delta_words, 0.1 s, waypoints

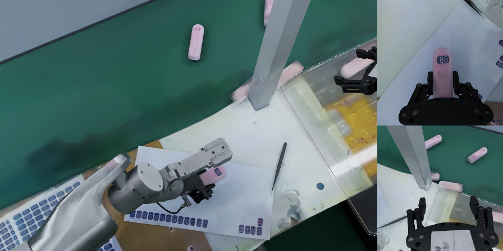R 321 816 426, -62 58 53, 65 0 76, 70. L 34 986 243, 50 82 27, 49 -1 -87, 29. Camera 1049, 0 94 35, 100 0 0

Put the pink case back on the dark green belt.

L left 32 up 11 away 10 tipaway 1 ccw 6 close 11
